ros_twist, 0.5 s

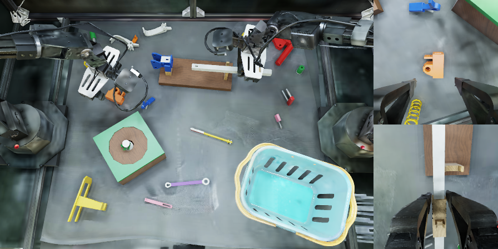R 175 -137 101, 3 24 -97, 100 -8 1, 18. L 133 246 67, -1 -1 -100, -91 41 1, 61. Camera -248 -5 862, 32 2 -95, 2 -100 -2

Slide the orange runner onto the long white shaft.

right_twist: {linear: {x: -0.001, y: -0.001, z: -0.001}, angular: {x: -0.01, y: 0.00, z: 0.00}}
right_gripper: {position: 0.000}
left_twist: {linear: {x: 0.006, y: -0.010, z: -0.056}, angular: {x: 0.00, y: 0.00, z: 0.00}}
left_gripper: {position: 0.062}
